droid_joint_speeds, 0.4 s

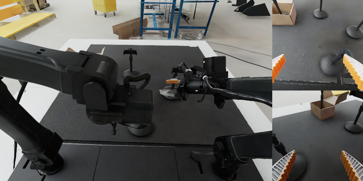R joints 12 63 26 2 -50 -27, 262 -116 184, 42 83 -36, 89 -46 -2, 73. L joints -90 78 64 -80 -58 -96, 139 72 249, 84 1 -54, 3 -100 2, 90. Camera -207 -4 561, 76 2 -65, 2 -100 0

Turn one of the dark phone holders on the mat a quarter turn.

[0.04, 0.11, 0.07, -0.02, -0.04, -0.05, 0.20, -0.07, 0.37, 0.46, -0.06, 0.27, -0.02, 0.00]
